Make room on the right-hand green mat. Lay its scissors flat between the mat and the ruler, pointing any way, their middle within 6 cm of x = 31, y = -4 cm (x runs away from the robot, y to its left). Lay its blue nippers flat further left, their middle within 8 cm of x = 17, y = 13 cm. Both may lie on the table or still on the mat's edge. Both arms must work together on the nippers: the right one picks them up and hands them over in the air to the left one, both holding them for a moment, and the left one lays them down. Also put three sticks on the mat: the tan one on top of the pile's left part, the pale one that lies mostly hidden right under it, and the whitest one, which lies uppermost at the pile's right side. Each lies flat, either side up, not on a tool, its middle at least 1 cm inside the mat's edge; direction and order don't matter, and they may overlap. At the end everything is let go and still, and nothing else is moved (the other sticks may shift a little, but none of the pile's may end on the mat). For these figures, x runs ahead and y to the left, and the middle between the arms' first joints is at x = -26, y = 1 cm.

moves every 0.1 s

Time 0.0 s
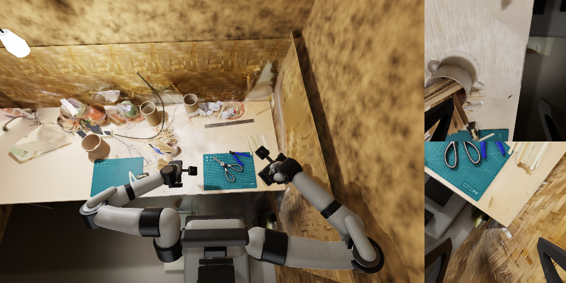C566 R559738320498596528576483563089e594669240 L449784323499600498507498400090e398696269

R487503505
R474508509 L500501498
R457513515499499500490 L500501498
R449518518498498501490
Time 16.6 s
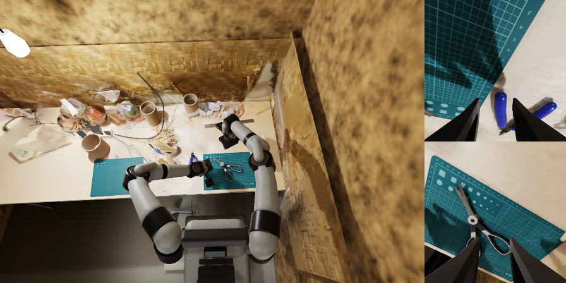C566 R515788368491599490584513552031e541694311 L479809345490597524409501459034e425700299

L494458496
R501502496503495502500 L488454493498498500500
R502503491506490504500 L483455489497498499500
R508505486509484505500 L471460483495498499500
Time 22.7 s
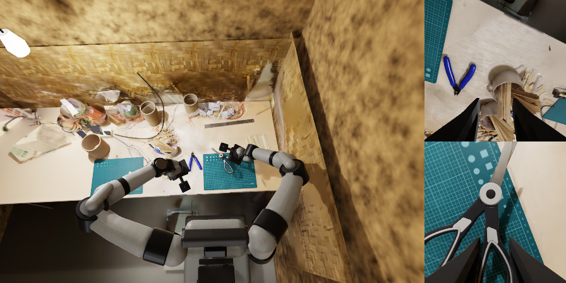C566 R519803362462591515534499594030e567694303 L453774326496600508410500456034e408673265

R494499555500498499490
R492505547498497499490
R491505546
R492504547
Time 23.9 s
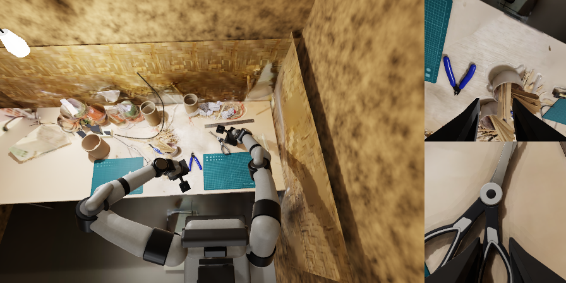C566 R516813391462592514533499595029e543714312 L453774326496600508410500456034e408673265

R498499498
R499498499
R500498500
R500498500
R499498499
R499498499
R500498500
R501498500
R499498499
R499498499
R501498500
R501497500499500500514
R500498500499499500513
R499498500499499500512
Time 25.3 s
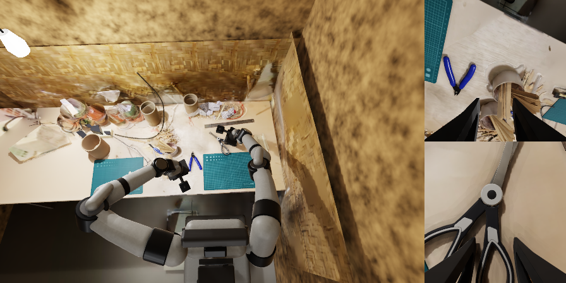C566 R515813391462592514532499595040e542714312 L453774326496600508410500456034e408673265

R500498500
R499498498
R499498498
hold
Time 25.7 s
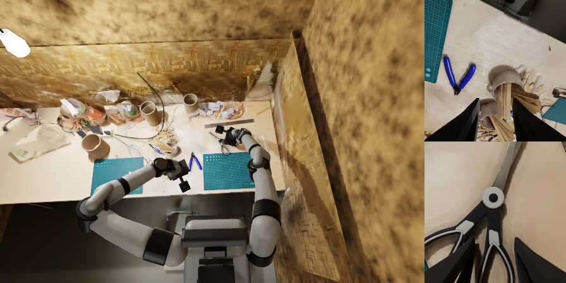C566 R514813390462592513532499595041e543714312 L453774326496600508410500456034e408673265

R503488501
R504478502
R514468500498506500500
R526464497496511499500
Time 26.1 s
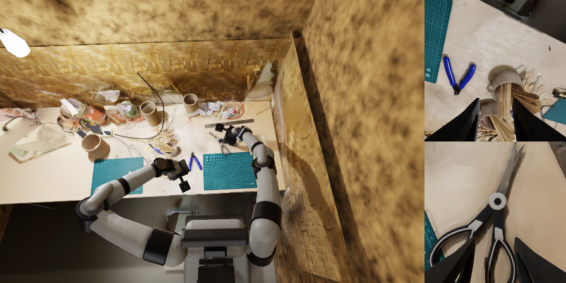C566 R514806389460591511535504594041e547708312 L453774326496600508410500456034e408673265

R540478490494518498495
R547492486492524498495
R549501481491525499492
R546504478490524499495
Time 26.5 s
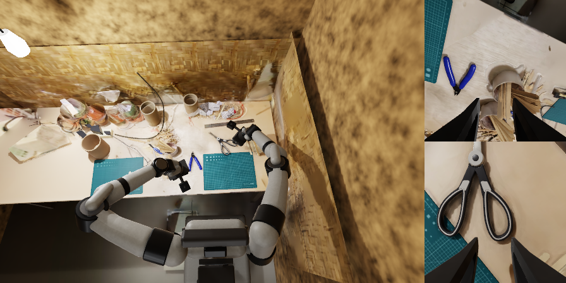C566 R530802384465593513562512577033e558702309 L453774326496600508410500456034e408673265

R546501479491525499494
R544500479491525500500
R544500479491525500493
R543499481491525500495
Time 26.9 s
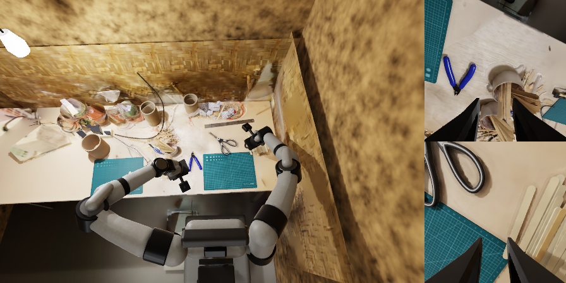C566 R547802376470595512585520549024e567700305 L453774326496600508410500456034e408673265

R542502479490524500494
R542504478490524500500
R529508487494516500500
R518510495497508500500
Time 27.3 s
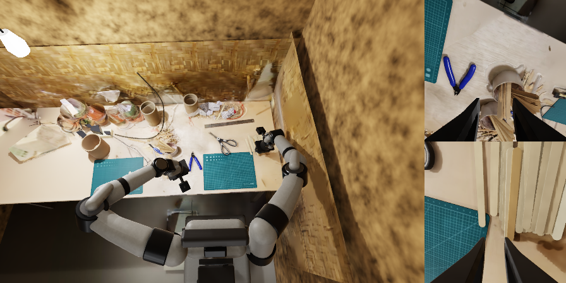C566 R561805370473596510594524523020e571701303 L453774326496600508410500456034e408673265

R507509499
R499507500
R497502501
R497500500e503502499
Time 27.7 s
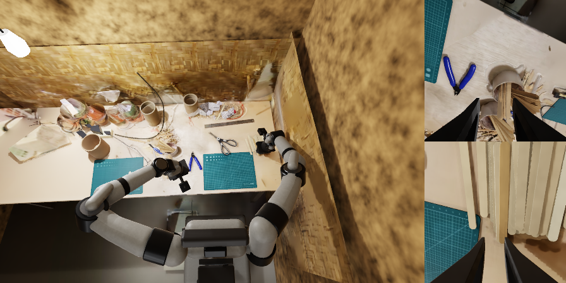C566 R562807370474596510595524521020e571703304 L453774326496600508410500456034e408673265

R498499500e504501498
R501500498
R505501497
R503499498
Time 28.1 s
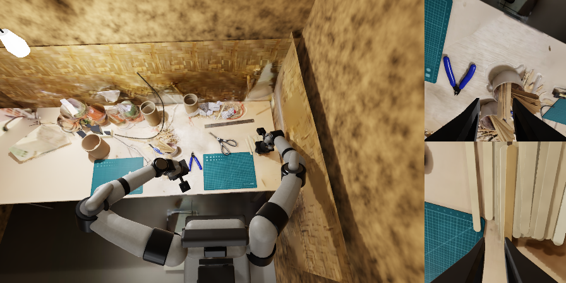C566 R561807370473596510594525521020e571704304 L453774326496600508410500456034e408673265

R502499499
R503499499
R502499499
R501499499
R502499499
R502499499
R501499499
R503503498
R505507498
R506510499
R504510500
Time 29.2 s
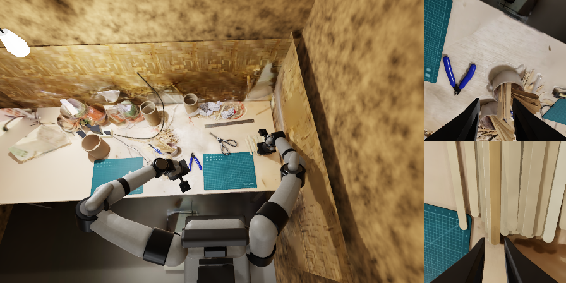C566 R564810369475596509595523520020e571706304 L453774326496600508410500456034e408673265

R499507501
R498505501501500501500
R499502501
hold
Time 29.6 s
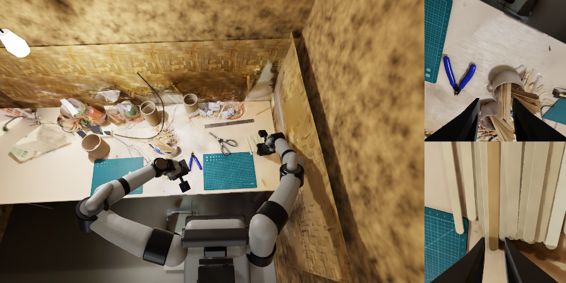C566 R564813369474596509595524521020e571707304 L453774326496600508410500456034e408673265

R500499501
R500499501
R500499501
hold
R498499501
R497499500500500502500
R498501500
R499503500
R498502500
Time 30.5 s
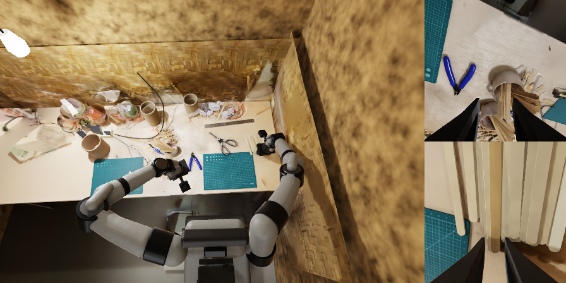C566 R563813369473596510595525520020e571708304 L453774326496600508410500456034e408673265

hold
hold
hold
hold
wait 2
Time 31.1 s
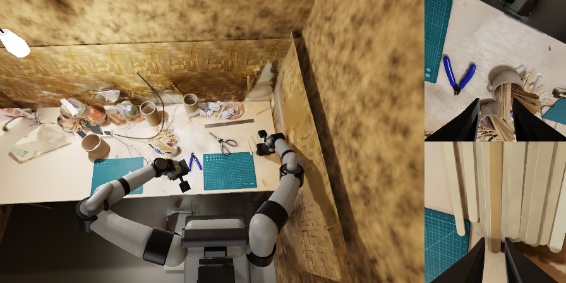C566 R563813369472596510595525520020e571708304 L453774326496600508410500456034e408673265

hold
hold
hold
hold
R500501500
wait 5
R500499499
R500496499
R502495498499500500500
R503496495497500499500
